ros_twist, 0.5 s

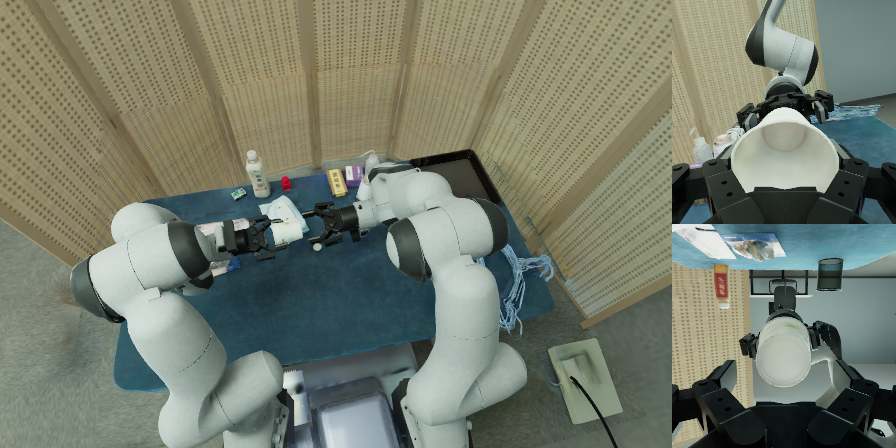R 482 82 206, -17 98 -6, -99 -17 0, 85. L 470 158 202, 17 -98 0, -97 -17 -18, 68. Camera -112 17 1185, 52 -2 -85, -6 -100 -1

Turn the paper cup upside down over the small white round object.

right_twist: {linear: {x: -0.004, y: 0.026, z: -0.004}, angular: {x: 0.10, y: 0.02, z: 0.02}}
right_gripper: {position: 0.085}
left_twist: {linear: {x: 0.000, y: -0.001, z: 0.001}, angular: {x: 0.00, y: 0.00, z: -0.01}}
left_gripper: {position: 0.068}
